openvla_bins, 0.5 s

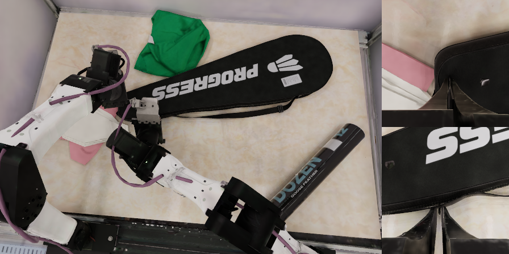R -116 -19 775, 5 -71 71, 100 5 -2, 5. L -222 -86 780, -5 -18 98, 99 -15 2, 0. Camera 776, -1 -26 -97

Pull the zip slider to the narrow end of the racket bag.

99 132 127 128 128 128 0 128 128 128 128 128 128 0
